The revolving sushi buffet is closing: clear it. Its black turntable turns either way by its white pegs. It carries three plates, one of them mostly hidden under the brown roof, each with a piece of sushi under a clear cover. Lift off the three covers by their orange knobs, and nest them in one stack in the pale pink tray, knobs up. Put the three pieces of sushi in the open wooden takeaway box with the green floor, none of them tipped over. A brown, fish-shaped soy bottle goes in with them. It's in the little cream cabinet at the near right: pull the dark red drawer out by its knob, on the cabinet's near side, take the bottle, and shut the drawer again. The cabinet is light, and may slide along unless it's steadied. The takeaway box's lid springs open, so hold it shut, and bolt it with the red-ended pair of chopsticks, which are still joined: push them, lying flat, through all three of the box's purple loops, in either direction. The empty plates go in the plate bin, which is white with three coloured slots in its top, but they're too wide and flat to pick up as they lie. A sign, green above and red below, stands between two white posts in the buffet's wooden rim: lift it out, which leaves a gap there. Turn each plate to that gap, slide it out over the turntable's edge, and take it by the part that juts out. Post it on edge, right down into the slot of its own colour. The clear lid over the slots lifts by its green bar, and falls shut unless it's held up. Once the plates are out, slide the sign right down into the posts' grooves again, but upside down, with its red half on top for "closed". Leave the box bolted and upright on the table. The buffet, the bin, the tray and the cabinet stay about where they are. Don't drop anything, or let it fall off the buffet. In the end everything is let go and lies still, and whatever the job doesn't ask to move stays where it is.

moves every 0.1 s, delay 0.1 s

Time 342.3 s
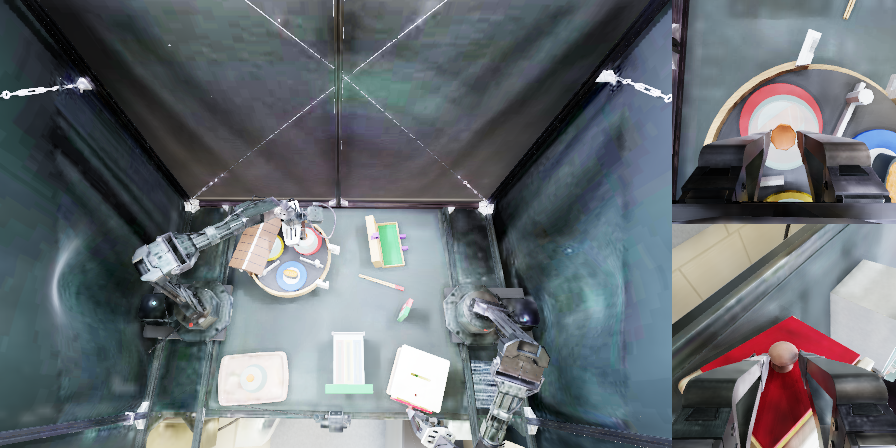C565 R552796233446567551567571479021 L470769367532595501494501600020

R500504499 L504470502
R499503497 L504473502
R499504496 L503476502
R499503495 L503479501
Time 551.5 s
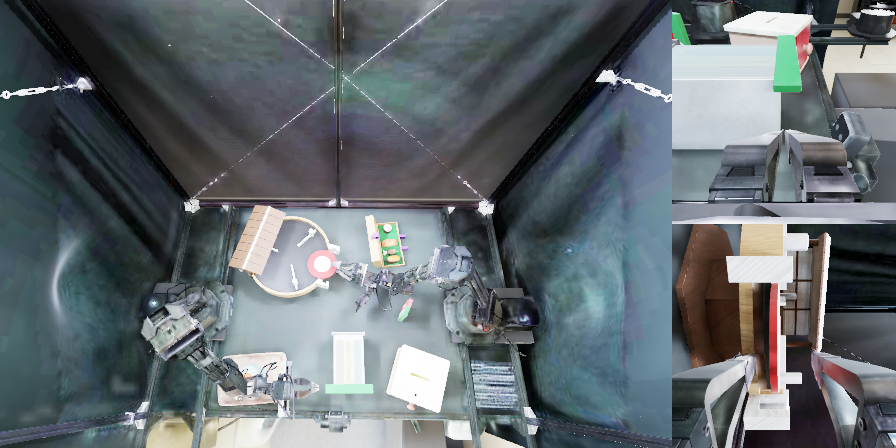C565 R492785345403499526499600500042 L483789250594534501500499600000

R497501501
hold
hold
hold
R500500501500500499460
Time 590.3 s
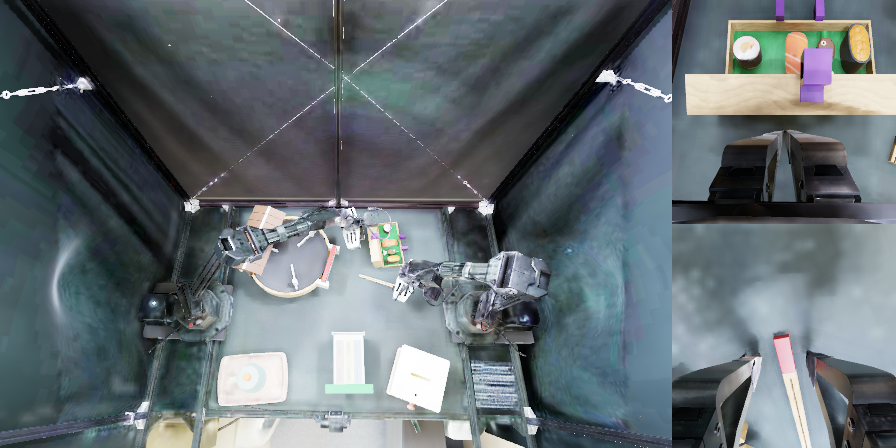C565 R555809331499600500549501587034 L523796376550587505491500600000

R501508500500498500500
R500508500
R500508500
R500500500
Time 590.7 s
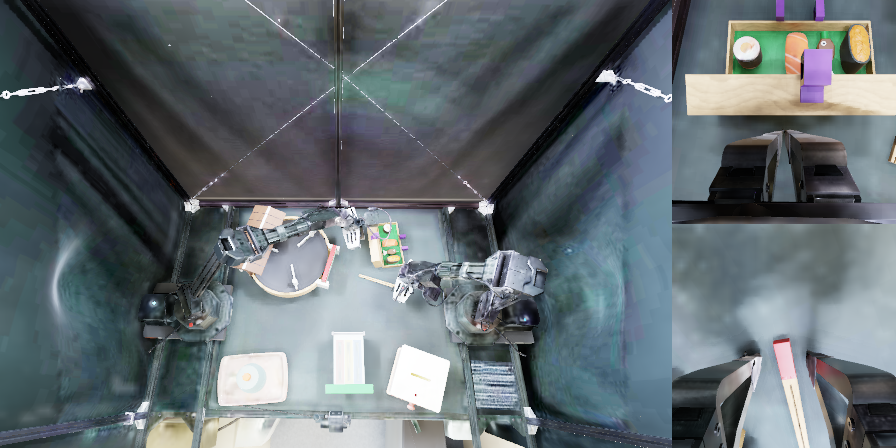C565 R555811331498600500549501587034 L523796376550586505491500600000

R500500500500500500500
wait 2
L504501500
L507500501
R501500500500500500467 L513499501500500497500
R500500500500500500467 L518500501500500494500
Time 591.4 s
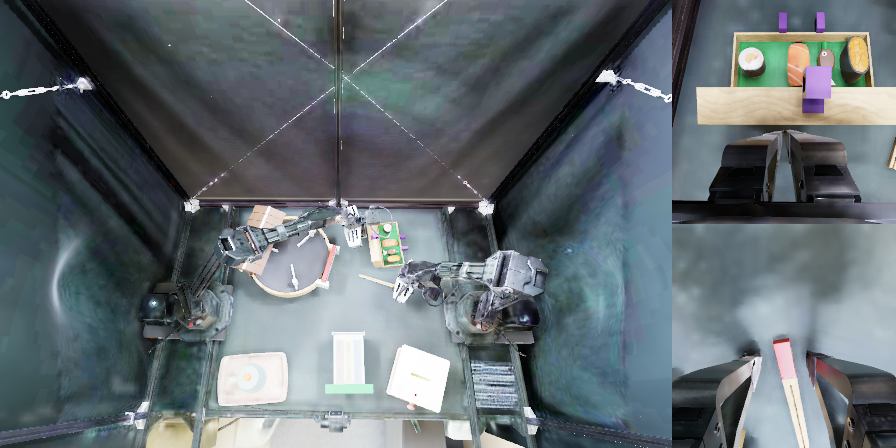C565 R555811332499600500548500587020 L525792377553585506491499600000

R500500499500500500480 L523500500500500491500
R499500500500500500490 L527498500500501488500
R500500500500500500490 L530501500500501487500
R500500500500500500490 L531504500500501486500
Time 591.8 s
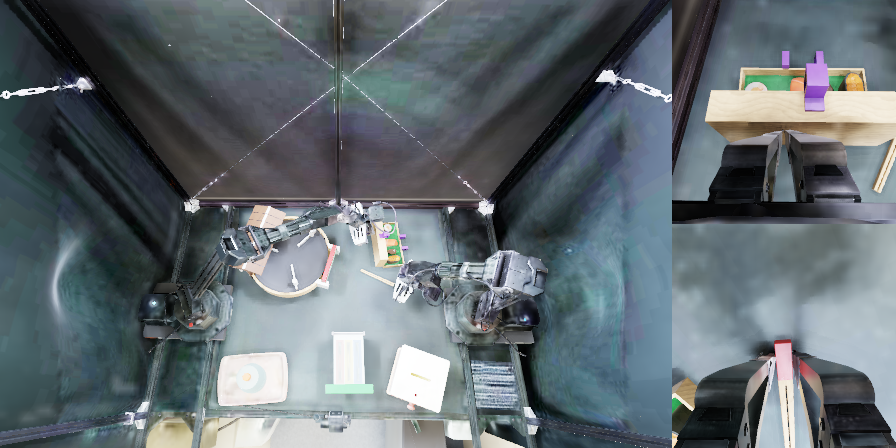C565 R555811332499600500548500587012 L535788378566575507491499600000

R500497497 L532509500501500486500
R501494495500501500490 L532514499501500486500
R504488487500504500490 L530519498500500487500
R506482482500506501490 L527523498500500489500
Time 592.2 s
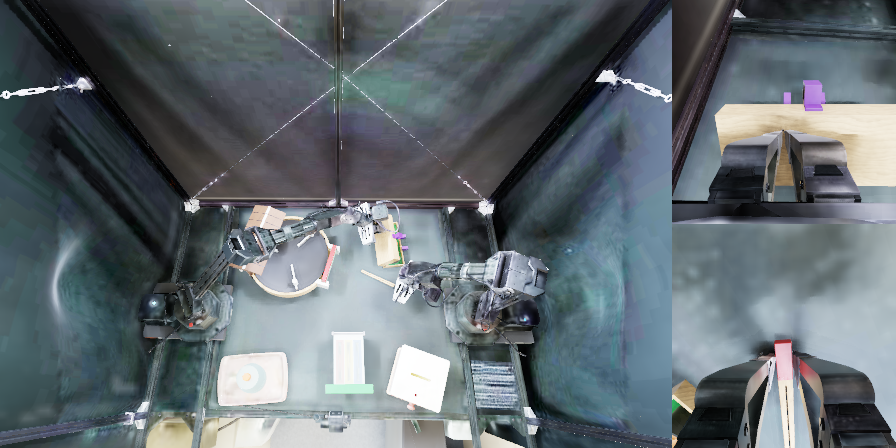C565 R556809329499600500551500586012 L546789380578561508491498600000

R509483476500511501490 L520525497499500493500
R513486473500515501490 L516525496499500495500
R515491473500518501490 L511524496
R515493475500520501490 L508524496
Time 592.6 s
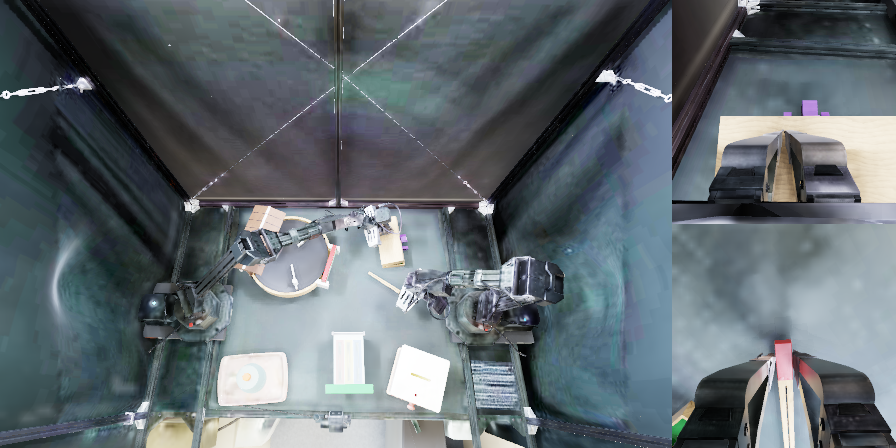C565 R560805320499600500565501576012 L550793380583556509490499600000

R516496478500521500490 L505521496
R514497481500522500490 L502519495
R513498484500522500490 L501516495
R511499487500522500490 L500516495
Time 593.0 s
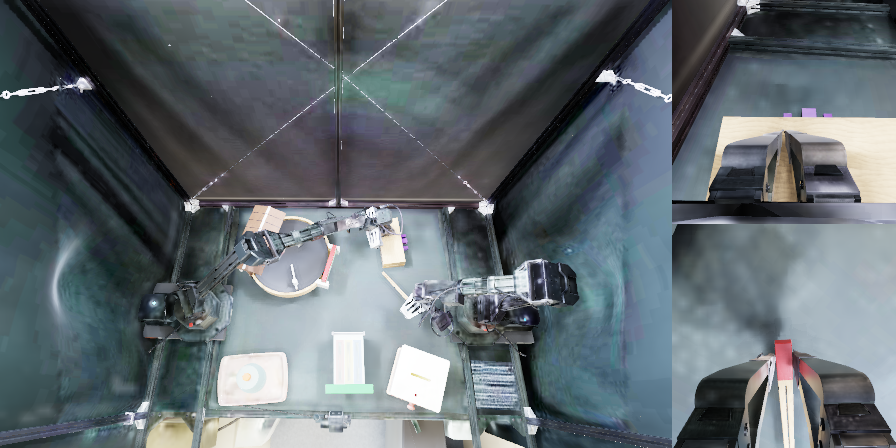C565 R565804313499600500584501554012 L552795380583555509490499599000

R510499490500522501490 L500515495
R510500492500522501490 L500513495
R509500497500522501490 L500514495
R508501501500521500490 L500511496
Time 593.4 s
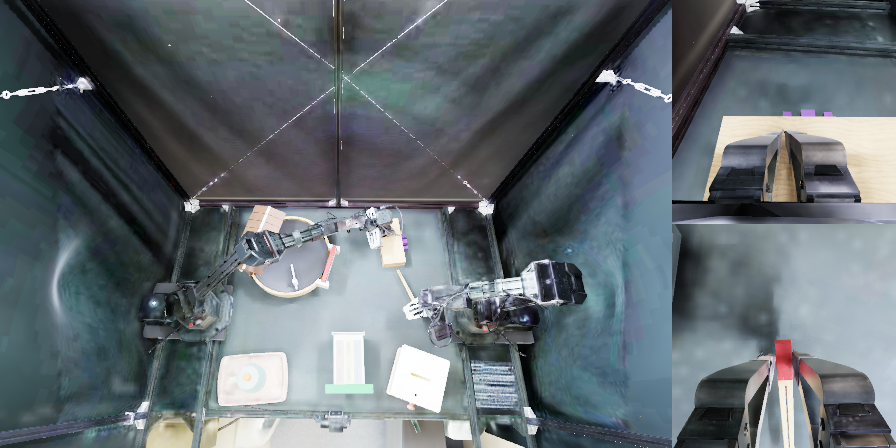C565 R569804310499600501597501526012 L552796380583556509490499600000

R506503509500518500490 L500507496
R504504517500515500490 L499508497
R499504523500510501490 L499508497
R496504524500506500490 L499507497
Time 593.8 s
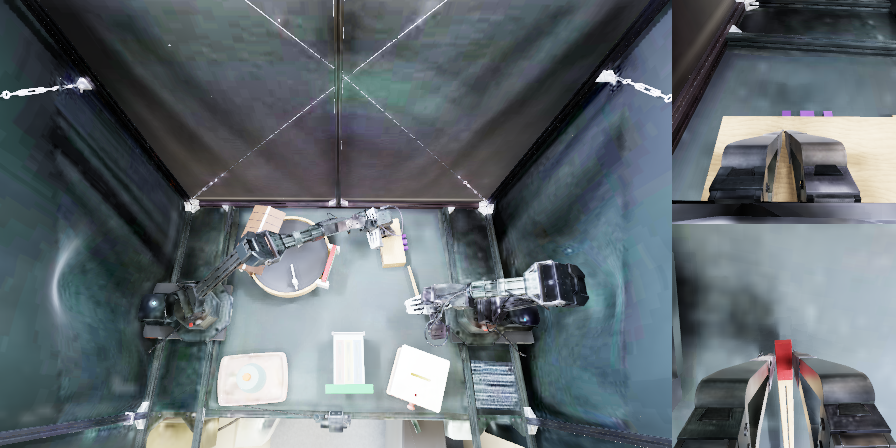C565 R571805314499600501599501511012 L552796380583555509490499600000

R496503519 L499508497
R492501516 L499508497
R490500514 L499507497
R489499513 L498507497
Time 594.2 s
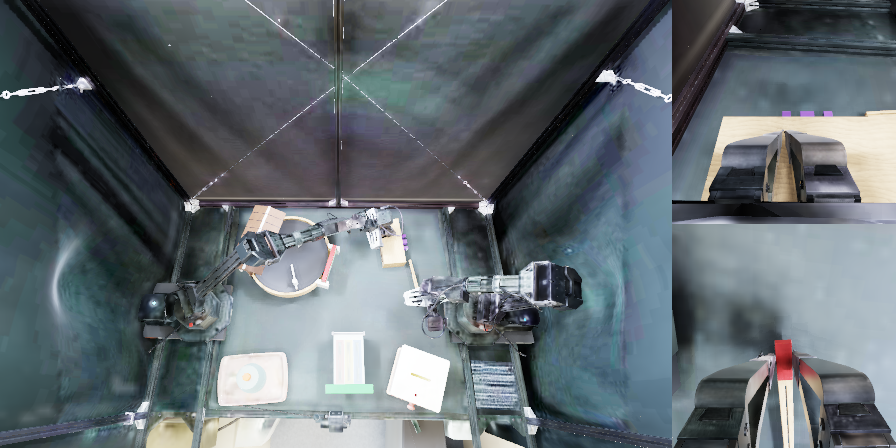C565 R570806319500600500599499510012 L552796380583555509490499600000

R490499511 L499507497
R490499511 L499507497
R490499511 L498508497
R490499511 L498509497
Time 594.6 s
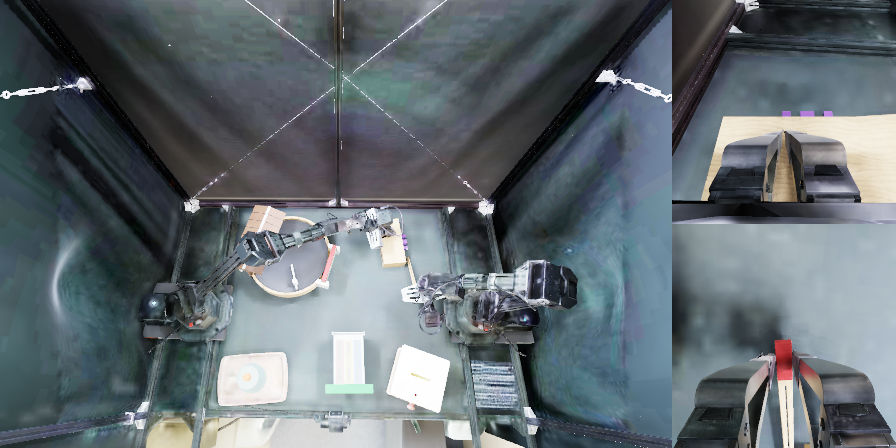C565 R569807322500600500599499510012 L552796380583555509490499600000

R491499509 L499507497
R493499506 L499507497
R494498504 L498508497
R495498504 L498507497
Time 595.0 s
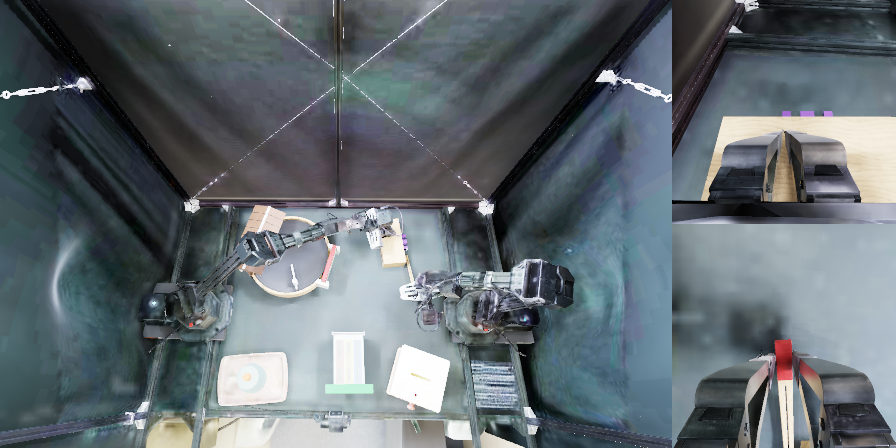C565 R568807323500600500600500510012 L552796380583555509490499600000

R495498503 L499507497
R495498504 L499507497
R496499503 L498508497
R498499502 L499507497
L499507497
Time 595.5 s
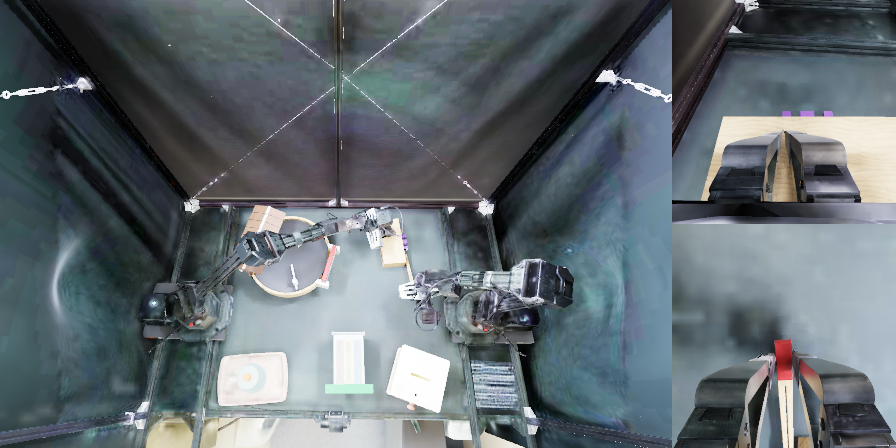C565 R567807324499600501600501509012 L552796380583555509490499600000

L499507497
L498508497
L498508497
R500500501 L499507497
R498500503501501500490 L499507497
R498500505501502500490 L499507496
R497500507501503500490 L498508497
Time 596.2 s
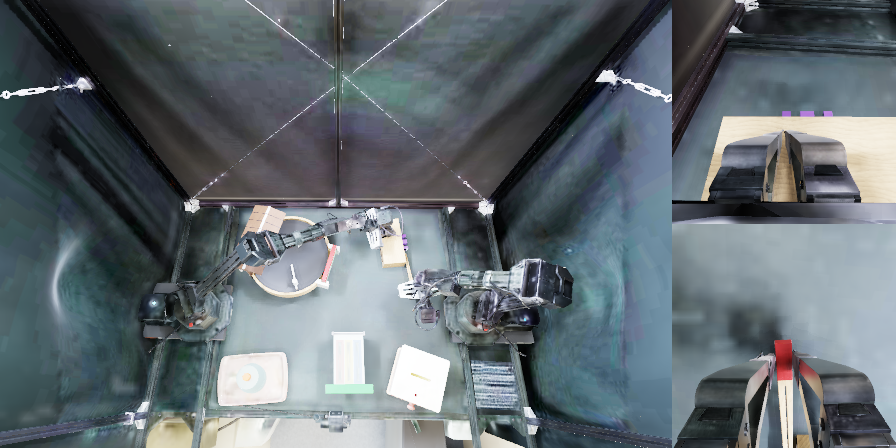C565 R566806325499600501600501508012 L552796380583555509490499600000

R497500506500503500490 L499507497
R498500505500503500490 L499507497
R499500503 L499507497
L499507496
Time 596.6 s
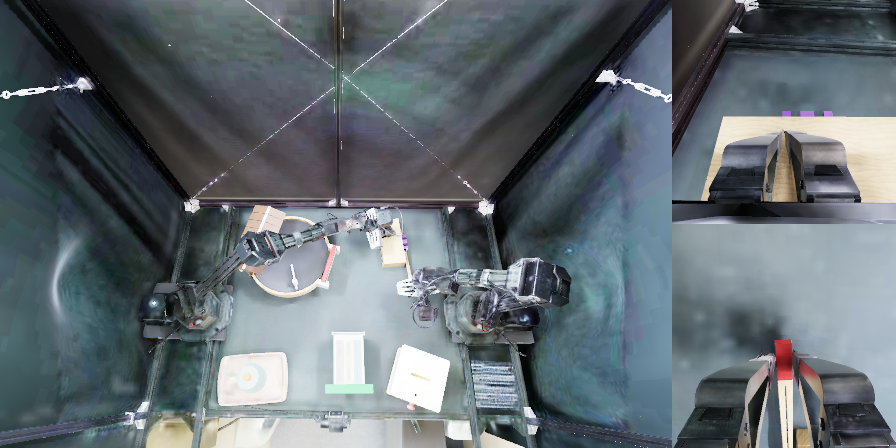C565 R565806326499600501600501506011 L552796380583555509490499600000

L498508497
L498508497
L499507497
L499507497
L498508497
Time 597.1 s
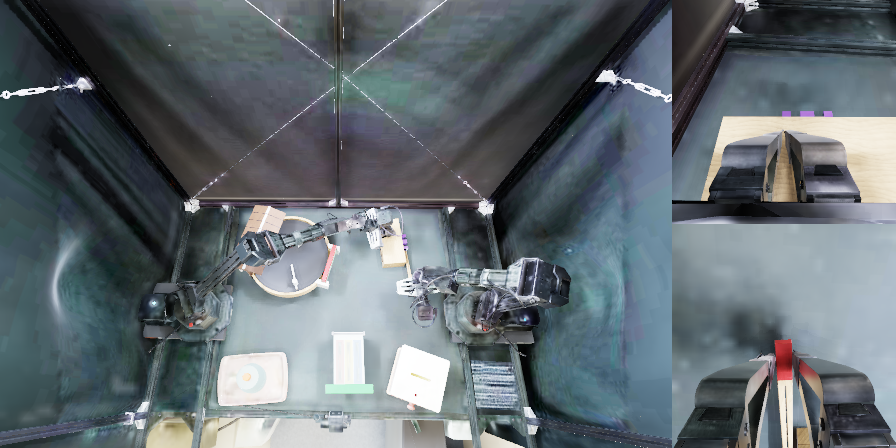C565 R565806326499600501600501505011 L552796380583555509490499600000

L498507497
R500500501 L499507497
R500500503 L499507497
R500500505 L498508497
R499500507 L498508497
R499500507 L499507497
R499500507 L498508497
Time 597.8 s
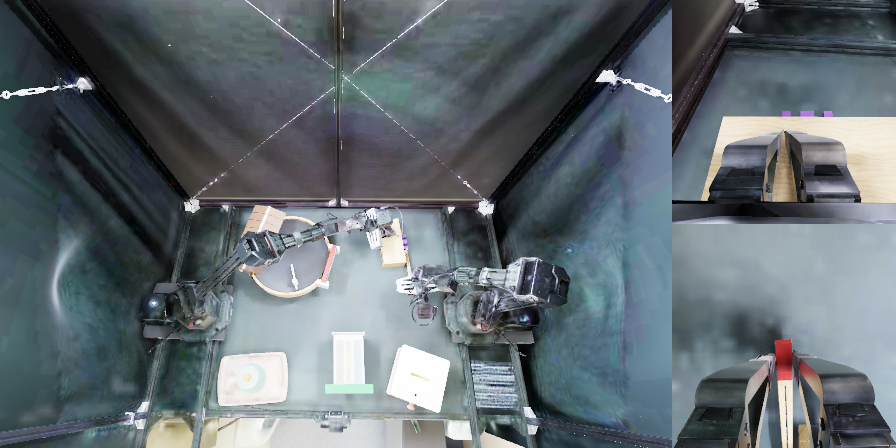C565 R565807328499600501600501504011 L552796380583555509490499600000

R499500507 L498508497
R499499508 L499508497
R499499508 L498508496
R499499509 L498508496
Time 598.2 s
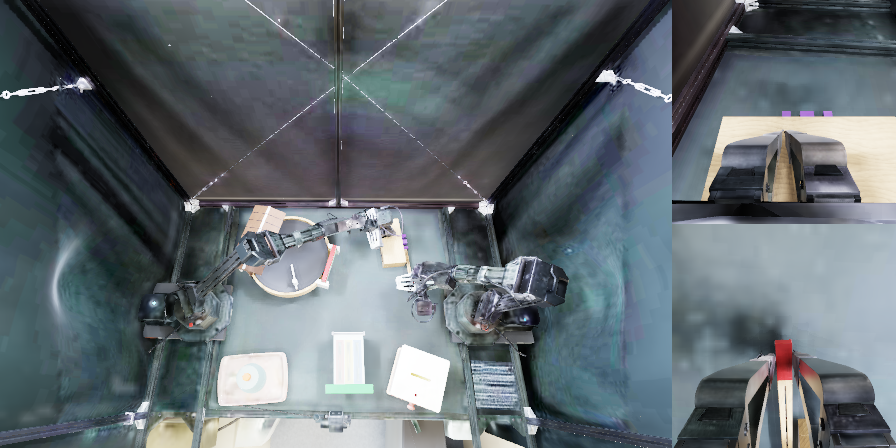C565 R565807331499600501600501505011 L552796380583555509490499600000

R499500508 L498508497
R498500508 L499507497
R499500508 L498508496
R499499507 L498508497
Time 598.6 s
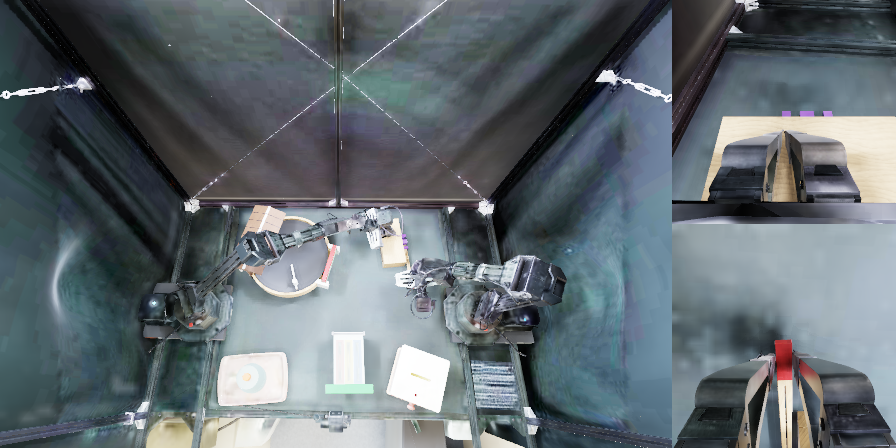C565 R565807334499600501600501505011 L552796380583555509490499600000

R499499508 L499507497
R499499508 L499507497
R499500508 L499507497
R499500508 L498508497
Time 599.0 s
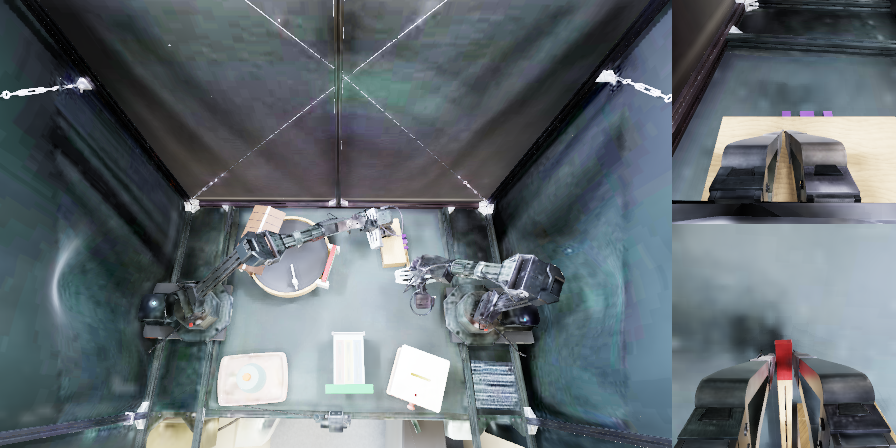C565 R564807336499600501600501505011 L552796380583555509490499600000

R499499508 L499507497
R499499508 L498508497
R499499507 L499507497
R499500508 L499507497
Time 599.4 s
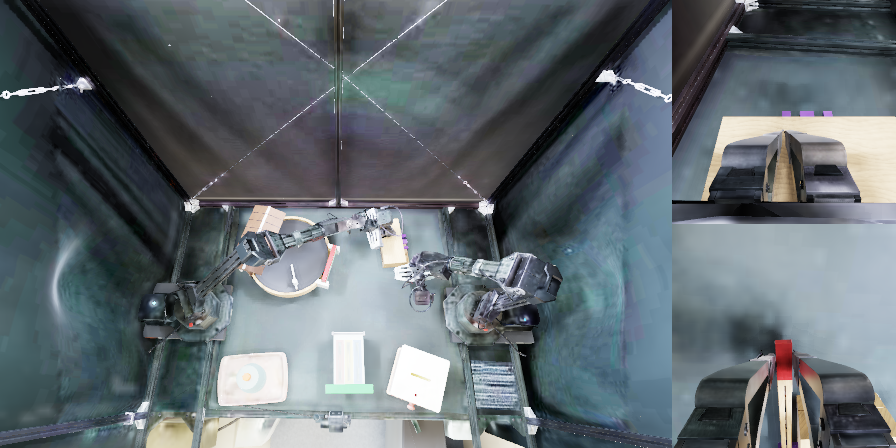C565 R564807339499600501600501504011 L552796380583555509490499600000

R499499507 L499507497
R500499508 L499507497
R500500508 L498507497
R500500507 L499507497
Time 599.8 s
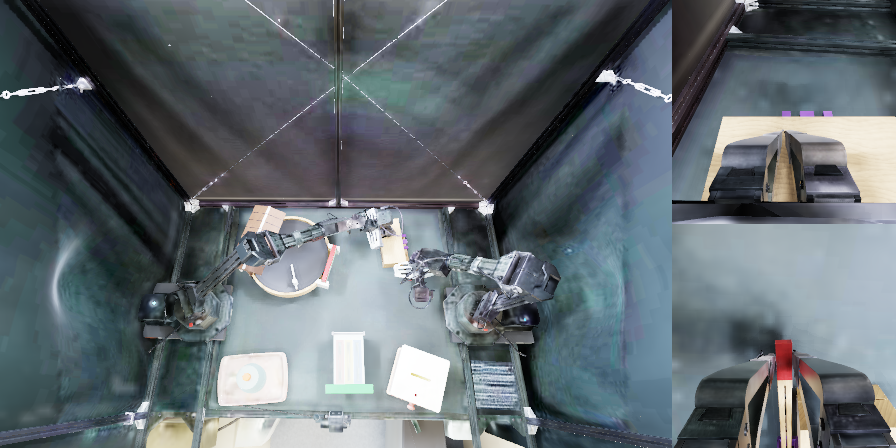C565 R564807341499600501600501505011 L552796380583555509490499600000

R499499508 L499507497
R499499508 L498507497
R499499507 L498507497
R499499508 L498507497
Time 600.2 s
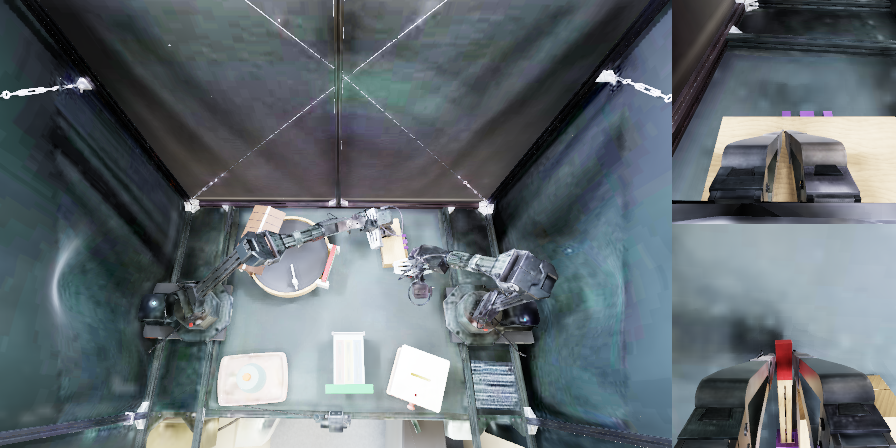C565 R564807344499600501600501505011 L552796380583555509490499600000

R500499508 L498508497
R500499507 L499507497
R500499507 L498508497
R499500508 L498508496
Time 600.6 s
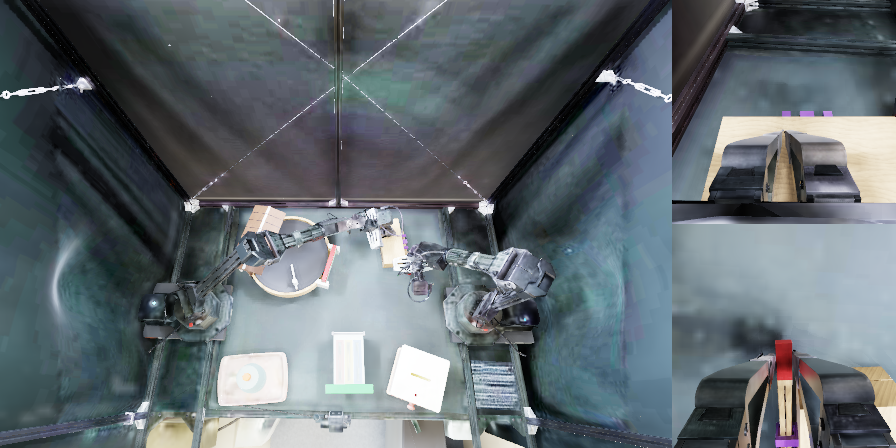C565 R564807346499600501600501505011 L552796380583555509490499600000

R499499505 L499507497
R500499502 L499507497
R500499501 L498508496
L498508496
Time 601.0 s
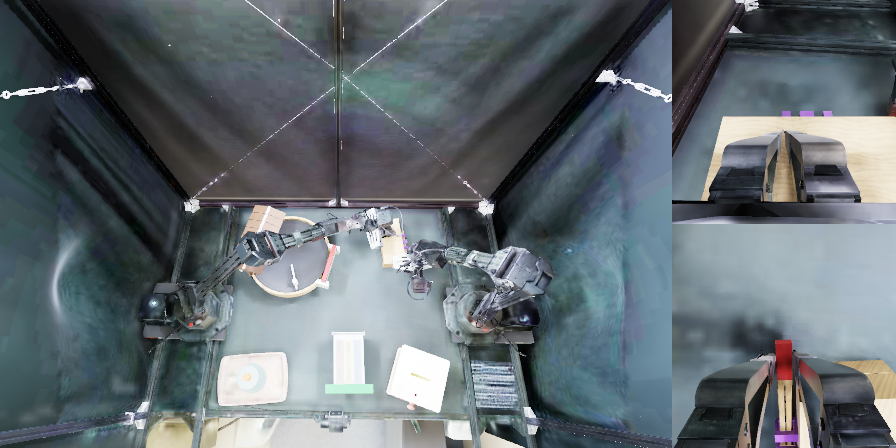C565 R563807348499600501600501505011 L552796380583555509490499600000

L499507497
L499507497
L498508496
L498507497
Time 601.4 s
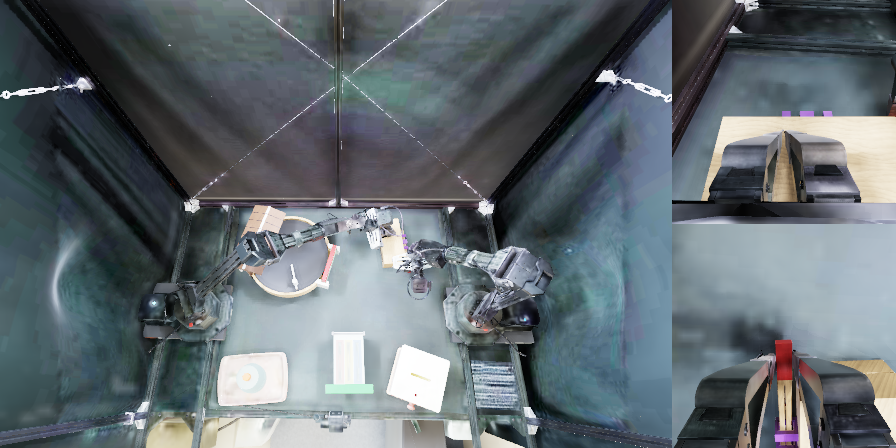C565 R563807348499600501600501505012 L552796380583555509490499600000

L498508496
L499507497
L499507497
L499507497
L498507497
L498507497
L498507497
R500500500501500500514 L498508496
R500500500501500500512 L499507497
R500500500501500500509 L499507497
L498508497
L499506497
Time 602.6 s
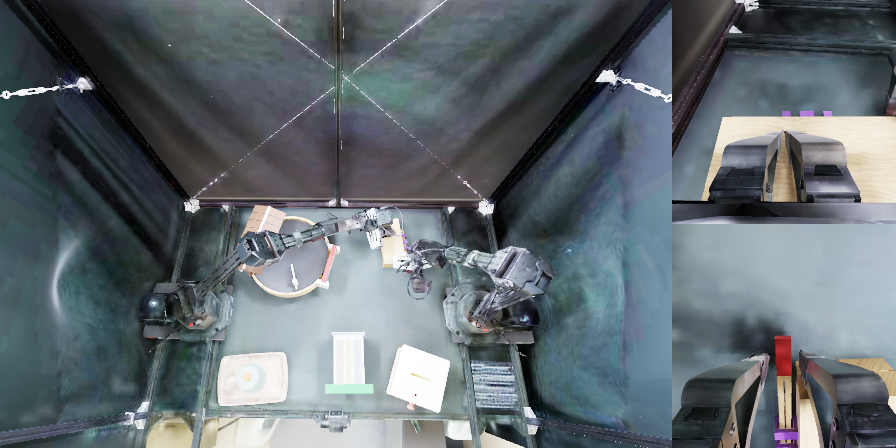C565 R563807348499600502600501505022 L552796380583555509490499600000

L498508496
R501497498 L499507496
R501495497 L499507497
R503486494 L498505496
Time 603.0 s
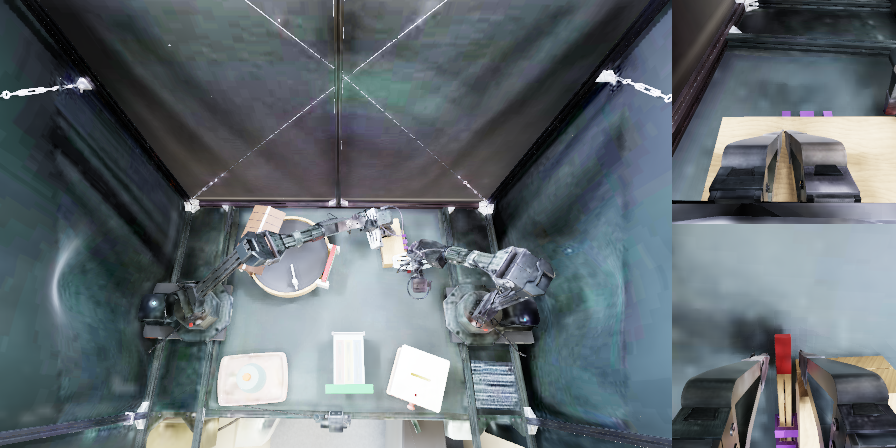C565 R563805348499600502600501504022 L552796380583555509490499600000

R504478491 L497503496
R506469486 L493491497499500502540
R507463483 L490481496499500502540
R508462482500499499540 L485469498499500501540
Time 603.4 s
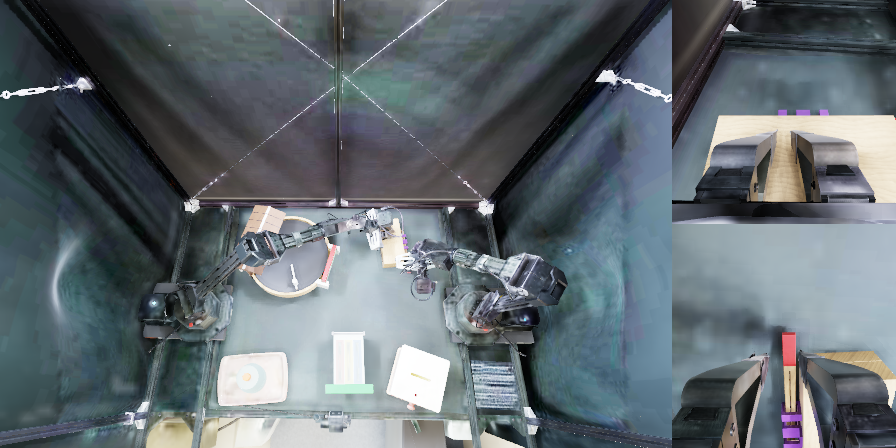C565 R566795343499600502600501504029 L551796376581558506492500600037

R508463482500499500540 L481454506500499499532
R506469486500500500527 L480448508500498498519
R505474488500500500507 L480449511501497498508
R502484493 L485461510501498498500
